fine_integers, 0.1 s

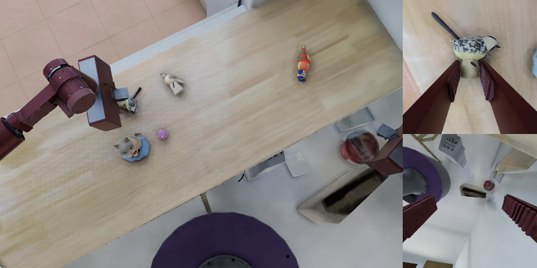R 317 -417 82, 0 1 -100, 63 -78 -1, 92. L 532 219 22, 1 -22 -98, -100 -9 1, 25. Camera 224 45 1044, 19 -3 -98, -13 -99 0
31732,-41691,8183,-29534,-10506,-14,9200,53236,21875,2232,21926,-20084,2356,2458

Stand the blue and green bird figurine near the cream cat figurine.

31726,-41697,8183,-29536,-10507,-10,9200,53255,21837,2179,22064,-20097,2321,1298
